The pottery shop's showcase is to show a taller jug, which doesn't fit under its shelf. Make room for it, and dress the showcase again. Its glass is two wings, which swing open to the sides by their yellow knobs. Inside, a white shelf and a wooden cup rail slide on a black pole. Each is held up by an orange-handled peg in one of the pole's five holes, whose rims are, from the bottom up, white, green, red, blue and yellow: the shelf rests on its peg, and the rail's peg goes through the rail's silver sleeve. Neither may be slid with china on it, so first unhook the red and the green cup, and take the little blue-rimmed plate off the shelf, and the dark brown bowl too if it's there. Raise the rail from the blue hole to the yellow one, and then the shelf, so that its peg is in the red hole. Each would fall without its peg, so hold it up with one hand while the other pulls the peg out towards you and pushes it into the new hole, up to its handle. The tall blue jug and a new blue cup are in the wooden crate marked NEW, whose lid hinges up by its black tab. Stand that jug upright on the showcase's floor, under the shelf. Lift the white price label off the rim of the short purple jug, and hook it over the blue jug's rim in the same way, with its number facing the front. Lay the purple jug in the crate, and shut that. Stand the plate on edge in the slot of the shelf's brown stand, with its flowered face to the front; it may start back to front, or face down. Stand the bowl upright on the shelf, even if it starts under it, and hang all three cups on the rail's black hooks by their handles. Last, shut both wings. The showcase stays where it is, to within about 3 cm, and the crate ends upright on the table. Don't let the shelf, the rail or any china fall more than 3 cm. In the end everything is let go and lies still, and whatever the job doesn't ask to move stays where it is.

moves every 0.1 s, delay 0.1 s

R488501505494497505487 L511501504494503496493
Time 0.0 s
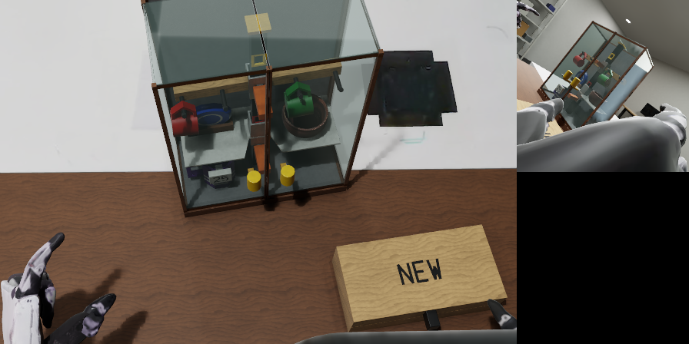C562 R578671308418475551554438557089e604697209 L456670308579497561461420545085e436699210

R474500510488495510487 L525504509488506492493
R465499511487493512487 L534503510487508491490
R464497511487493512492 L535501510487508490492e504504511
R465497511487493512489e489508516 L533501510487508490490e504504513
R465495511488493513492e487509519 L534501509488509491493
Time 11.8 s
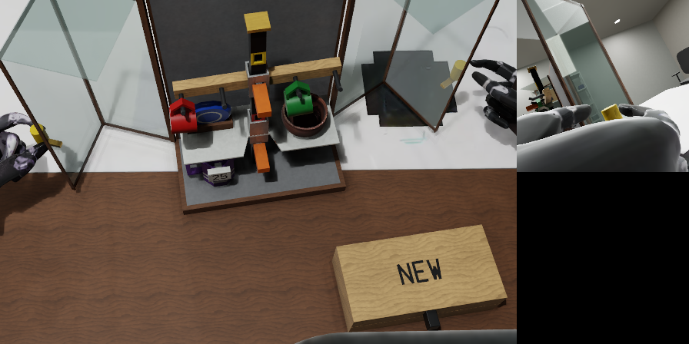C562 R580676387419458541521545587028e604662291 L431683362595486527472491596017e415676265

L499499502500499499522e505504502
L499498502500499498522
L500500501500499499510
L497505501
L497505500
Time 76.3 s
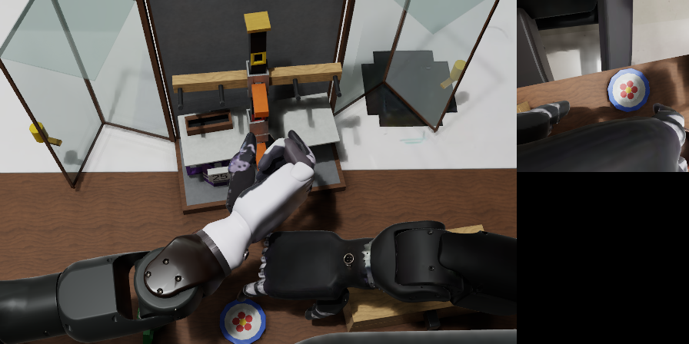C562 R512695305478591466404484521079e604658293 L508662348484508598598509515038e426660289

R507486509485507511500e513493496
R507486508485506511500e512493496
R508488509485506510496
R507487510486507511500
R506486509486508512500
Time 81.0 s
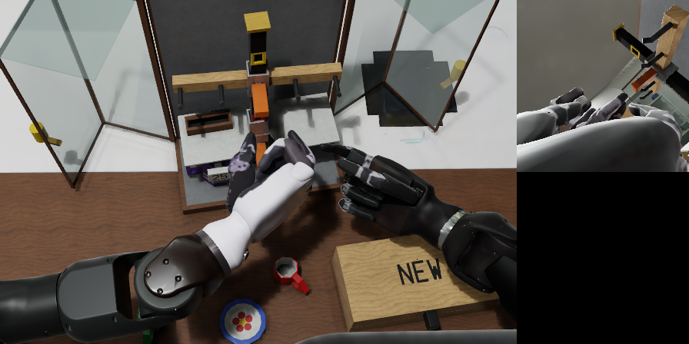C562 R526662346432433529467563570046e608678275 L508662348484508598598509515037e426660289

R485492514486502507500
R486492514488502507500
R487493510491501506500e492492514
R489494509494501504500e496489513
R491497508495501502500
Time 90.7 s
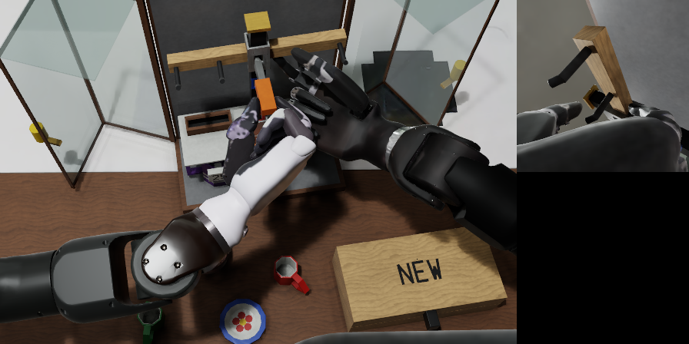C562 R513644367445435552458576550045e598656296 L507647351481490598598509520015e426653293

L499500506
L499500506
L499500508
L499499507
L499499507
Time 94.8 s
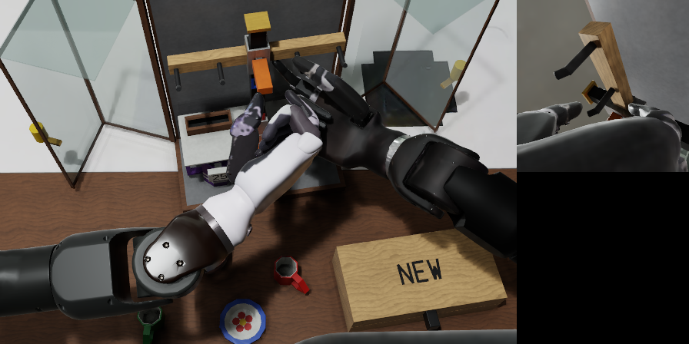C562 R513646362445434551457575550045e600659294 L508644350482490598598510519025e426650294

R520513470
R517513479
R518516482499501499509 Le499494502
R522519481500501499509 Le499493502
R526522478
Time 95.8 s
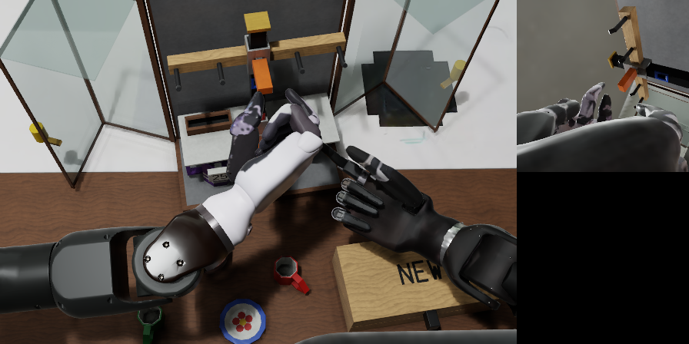C562 R531660341444435551458575551056e619667276 L508643350482490598598509519025e426649295

R516516485498501500506
R519517482500500501506
R524523478
R517518486
R508509495 L499515499498502498500
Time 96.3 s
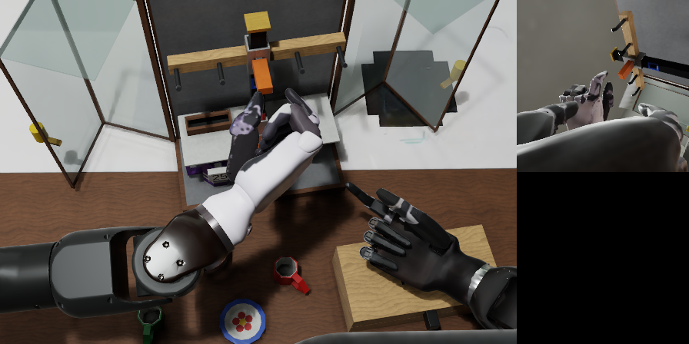C562 R539669333445435552458576550059e624670266 L508643350482490598598509519025e426650294

L499529497496503496500
R500498500 L497537497495503497500
R500498500 L498540498494503497500
L499541500494502497500
L499538501495501498500
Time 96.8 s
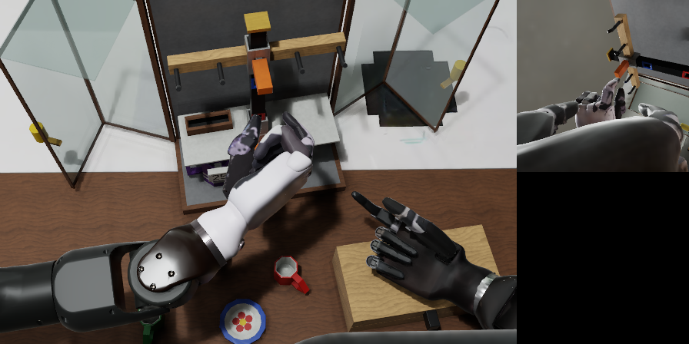C562 R540669333445435553458576550059e626670264 L507657350486498599599503514025e425658290

L501539500494501498500
L501539499493501498500e504529485
L501537499493501499500e505529484
L501538499492500500505
L501537499491499501505
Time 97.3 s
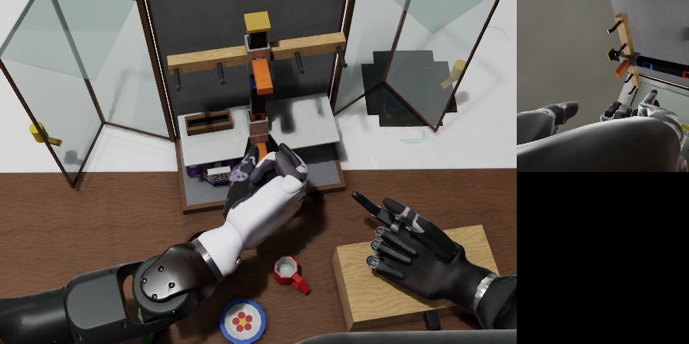C562 R540669333445435552458576550059e626670264 L507675349488509599599503512026e426668284

L502533498492499501500
L502522498495500500500e506517490
L503519498495500501500e506517490
L502519498495499501500
L502516498496499501500
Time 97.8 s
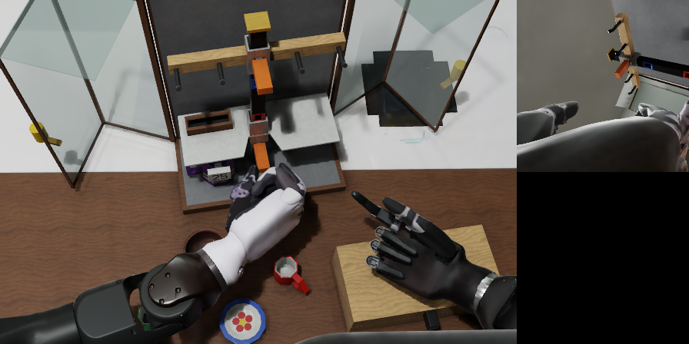C562 R540669333445435552458576550059e626670264 L507686349486518597599506513027e428674281

L502514498496499501500
L502512498497500501500
L503510498497500501500
L502509499497500501500
L502509499497500501500
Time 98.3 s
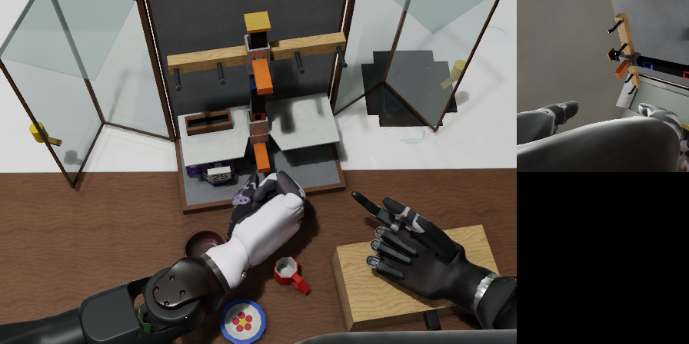C562 R540669333445435552458576550059e626670264 L507690349485522596599507514027e429675280

L502510499
L502509498498500501500
L502506498
L502502499
L502502499
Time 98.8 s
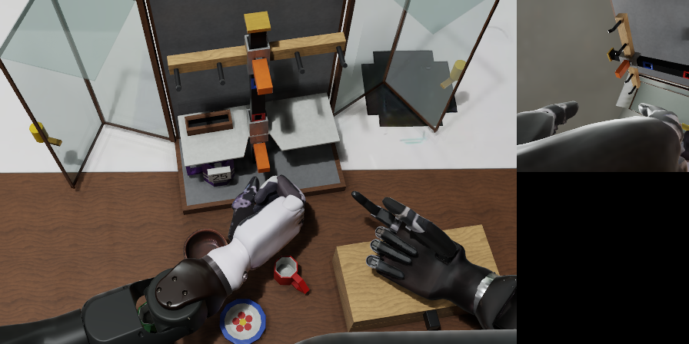C562 R540669333445435552458576550059e626670264 L507693349484524596599509514027e430676280

L502502499
L502501499
hold
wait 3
R490504510497497496500
R479508520494495493500
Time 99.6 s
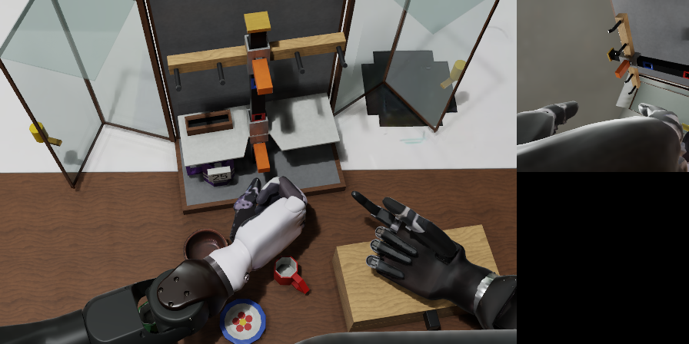C562 R539669333442437552459577548059e624669267 L508693348484525596599509514027e430676280

R476507524495495493500
R473508522495493493500
R475513523495493492500
R477511522496494493500
R484506514497497496500
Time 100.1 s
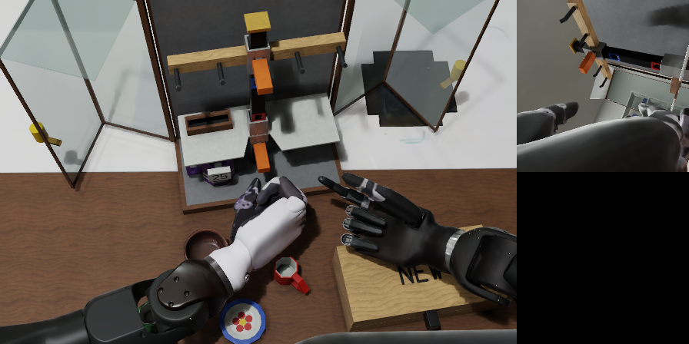C562 R527675345430450551465586537060e617666279 L508693348484525596599509514027e430676280

R487507510498497497500
R489511509497497497500e490486517
R489511509497497497500e490484518
R490506508499497497500
R492504507
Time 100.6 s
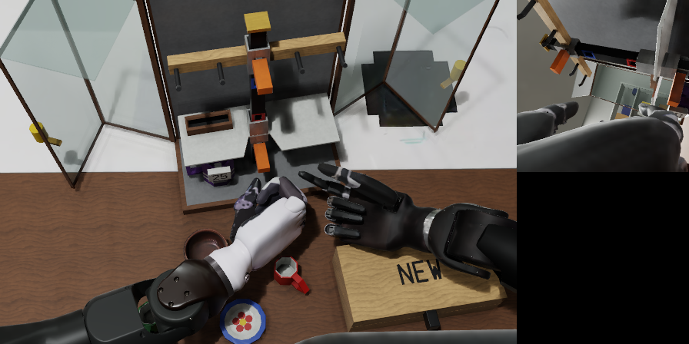C562 R522679349425456549469589532060e611661286 L508693348484525596599509514027e430676280

R493505504499498499500
R493506503498498499500e494488511
R494505504499498499500e494486512
R495504505500498498500
R496503505
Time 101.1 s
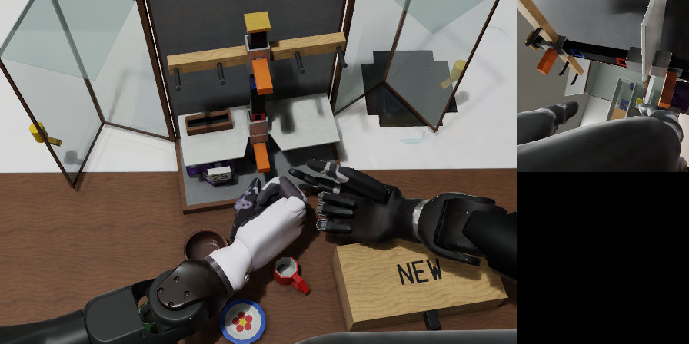C562 R520681351423458547470590530060e608658290 L508693348484525596599509514027e430676280

R497502501
R498502499e499495503
Re500495503
hold
hold
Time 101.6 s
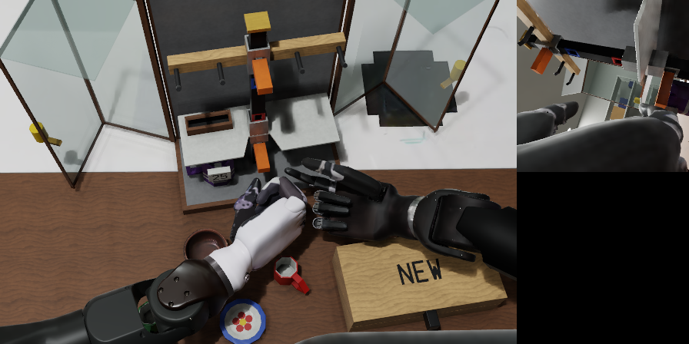C562 R518682351422459547469591529060e607656292 L508693348484525596599509514027e430676280

hold
hold
hold
R498500509 L499502506
R496500517 L498504513
R493498521 L496505517
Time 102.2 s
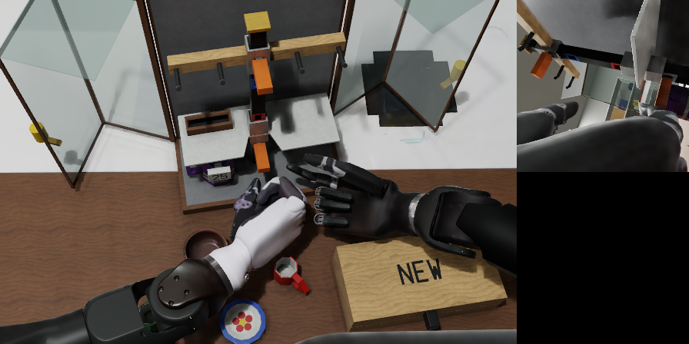C562 R519682355423458548470591529060e605655293 L507695350485525595599510513027e430676280

R492498519e482488515 L497502517
R494499513e487486512 L498500512
R495496510 L498499511
R496494509 L499500511e505504499
R496494508 L498500512e505505499
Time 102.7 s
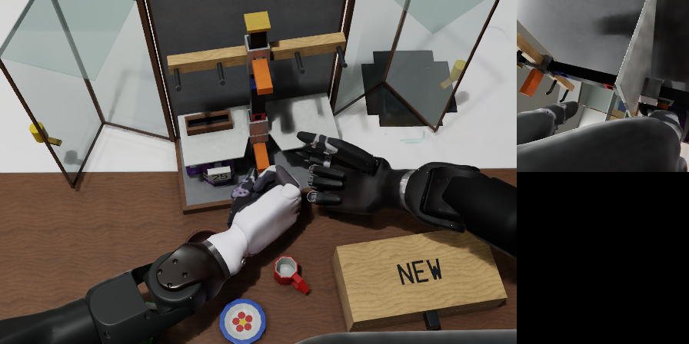C562 R517681362423458548469591530060e599651298 L507696356485525596599510513027e432676281

R497496504e495489506 L498500508
R498495501e498486506 L498501503
R498492500
R499490500
R499489500
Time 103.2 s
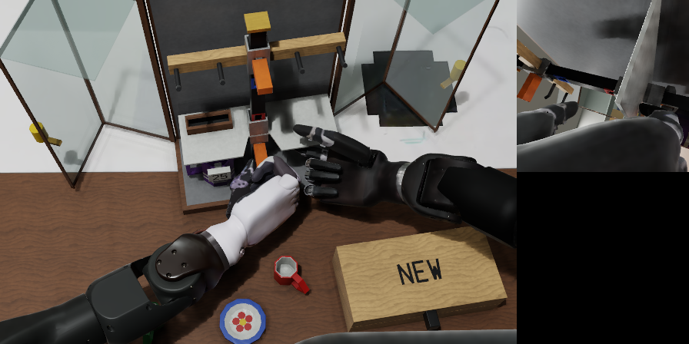C562 R515680362422459548470591528060e597648300 L506697358484525595599509514027e433677281

R498490500
R498492501e499490503 L500500500500500500476
R498494501e499491503 L500500500500500500476
R498494500 L500500500500500500492
R499493500
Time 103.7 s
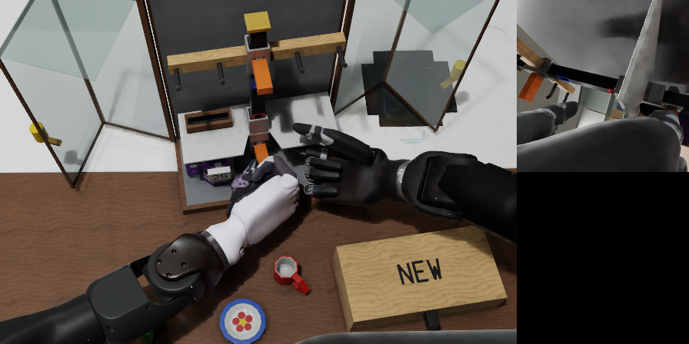C562 R515679362422460547470591528060e597646300 L506696358484525595599509514015e433677281

R499494501
R499495501
R499496500
R499497501
hold
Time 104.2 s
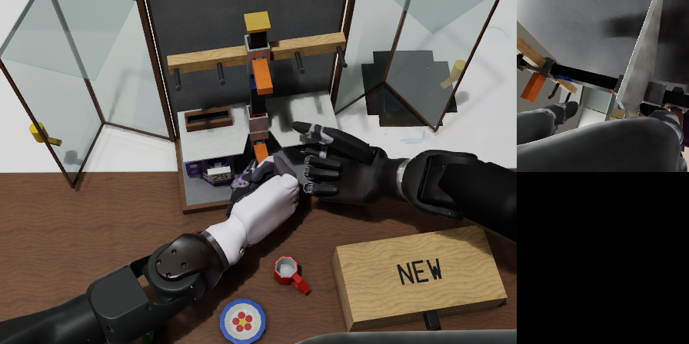C562 R515678362422459547470591529060e597645300 L506696358484525595599509514015e433677281

hold
hold
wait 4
L501500494
L502500488
Re498491503 L503500484
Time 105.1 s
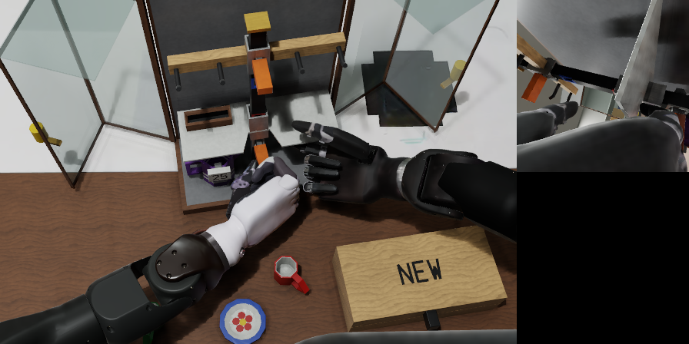C562 R515678362422459547469591529060e597645301 L506696356484525595599509514015e433677281

Re498490503 L503499483
L502499483
L502499483
L501491489
L499484495
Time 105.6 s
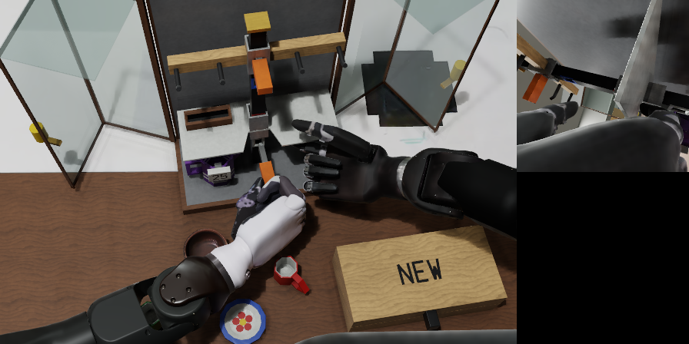C562 R515677362422459547469591529061e597642301 L508696349485526595599509514015e431678279

R501493500 L499478499
R501484499 L499475501
R500478500 L498474502
R500476501 L498474502e496492505
R500476501 L498474502e496491506
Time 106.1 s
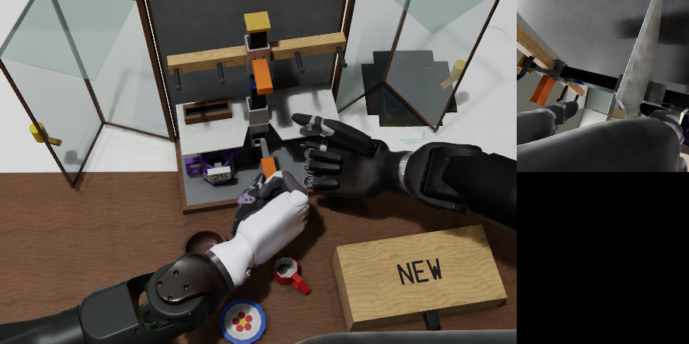C562 R515671362422459547469591529061e598639301 L508686348485526595599510513015e429675281

R501476500 L499474501
R501481500 L499482501
R501487500 L499490501
R501491500 L498498501
R501492500 L498499500
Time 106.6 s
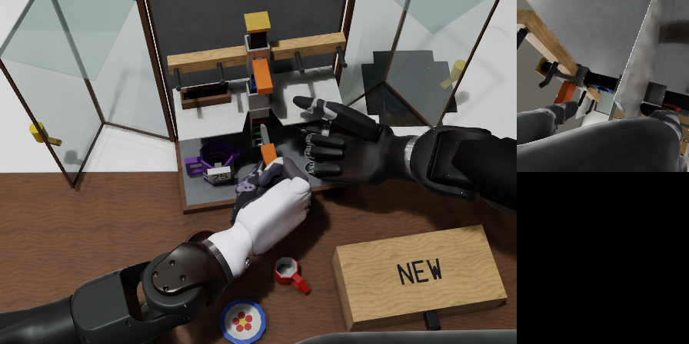C562 R515664362422459547469591529061e600634301 L508680348485525596599509513015e429672283

R501491500 Le497493504
R501493500 Le498492505
R501496500
hold
hold
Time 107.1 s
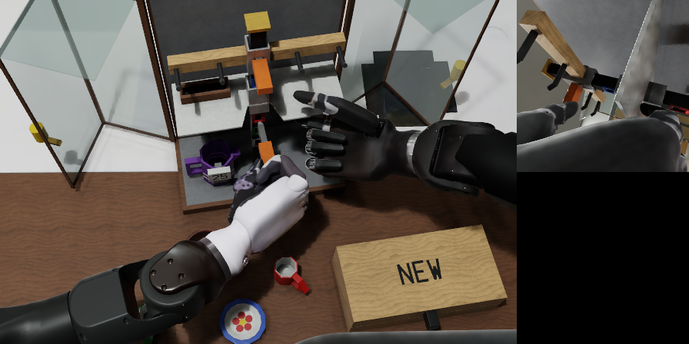C562 R515661362422458547469591529061e600632301 L508679349484525596599509514015e428671283

hold
hold
hold
hold
hold
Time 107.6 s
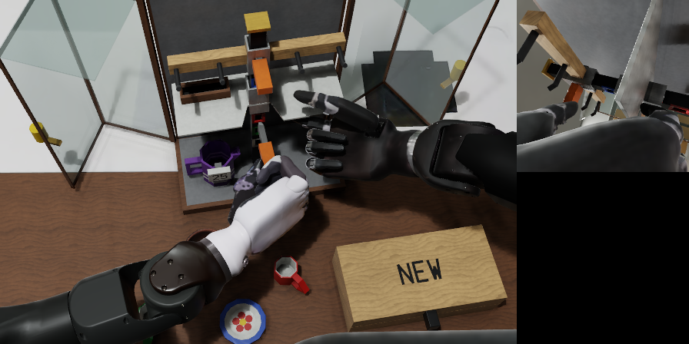C562 R515661362422459547469591529061e600632301 L508680349485525596599509514015e428671283

hold
hold
L499500500
L498500500500501500490
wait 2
L500500503
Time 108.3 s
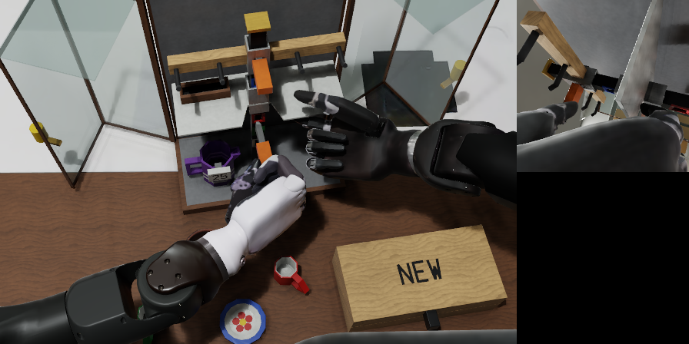C562 R515661362422459547469591529061e600632301 L507680349485525596599509514015e427670283

L500500506
L499500507
L499500508
L499500508
L499500507
